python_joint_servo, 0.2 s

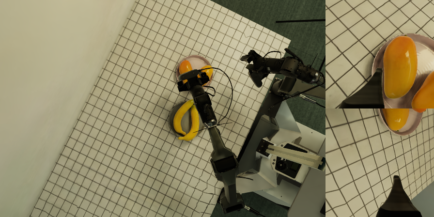R joints -2 49 -39 2 49 -75, 228 -290 190, 56 -2 -83, 80 -25 55, 46. L joints -49 131 -115 -3 39 -2, 422 -143 110, 41 -49 -77, -69 -72 9, 84. Camera 433 118 1435, 3 -5 -100, -90 -44 0
right.servo_j([-0.027, 0.848, -0.685, 0.039, 0.854, -1.311])
right.gripper.move(0.046)
left.servo_j([-0.850, 2.284, -2.016, -0.046, 0.676, -0.038])
left.gripper.move(0.084)

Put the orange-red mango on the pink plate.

right.gripper.move(0.047)
left.servo_j([-0.845, 2.234, -1.998, -0.047, 0.717, -0.037])
left.gripper.move(0.085)
